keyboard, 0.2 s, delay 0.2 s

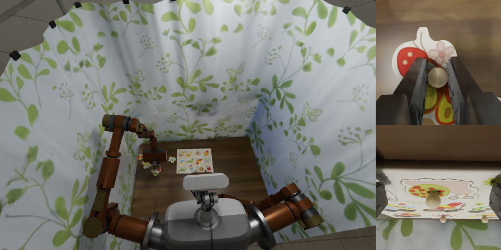R 75 1274 535, -2 71 71, -100 0 -3, 66. L -247 1126 504, -3 92 -39, -100 -4 -2, 11. Camera 1298, -2 78 62, 100 2 0

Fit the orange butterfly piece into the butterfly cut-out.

R> x1 L> d7 f5 w13 i1 q4 j1 x11
